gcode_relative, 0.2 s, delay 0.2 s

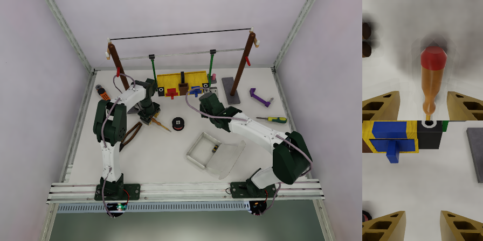R 355 -116 159, 74 5 -67, 7 -100 1, 30. L 363 166 32, -8 -8 -99, 82 -58 -2, 44. Camera -172 10 950, 50 0 -87, -1 -100 -1

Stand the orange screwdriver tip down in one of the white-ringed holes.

T2 G91 G1 X0.6 Y0.0 Z-4.5 A0.0 B0.0 C0.0 S43.5
